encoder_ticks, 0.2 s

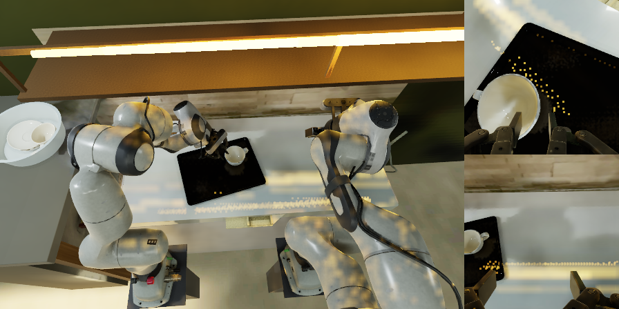R joints -6 -64 -7 -161 -1 125 -10, 350 -367 404, 48 1 -88, -1 -100 -2, 88. L joints 0 21 -25 -127 -33 143 140, 469 -2 103, -17 -45 -88, -71 67 -21, 36. Camera -172 -8 1152, 52 -3 -85, -6 -100 0
1981,1323,1963,215,2040,3469,1938,88,2043,2286,1765,606,1669,3676,3642,36

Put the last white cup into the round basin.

1981,1323,1963,215,2040,3469,1938,88,2042,2290,1765,607,1670,3679,3642,36
